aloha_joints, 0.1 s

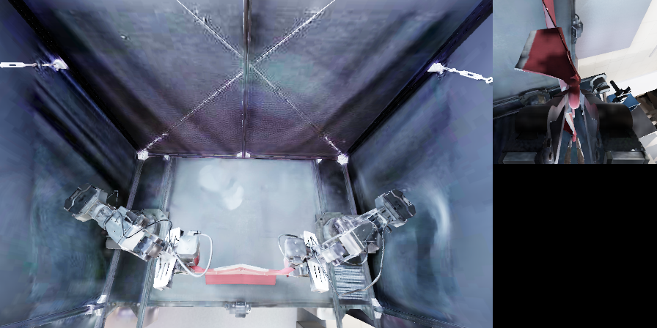R joints 28 -17 -14 -1 83 34, -172 -146 429, -28 53 -80, -95 0 33, 11. L joints -26 -15 -14 0 82 -34, -169 147 432, -27 -53 -80, 95 1 -33, 10. Camera -172 5 1140, 44 -2 -90, 1 -100 3
[-0.461, -0.266, -0.247, -0.004, 1.440, -0.588, 0.16, 0.497, -0.290, -0.247, -0.018, 1.445, 0.592, 0.18]

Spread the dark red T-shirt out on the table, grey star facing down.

[-0.361, -0.355, -0.042, -0.125, 1.295, -0.519, 0.00, 0.380, -0.367, -0.057, 0.118, 1.310, 0.515, 0.00]
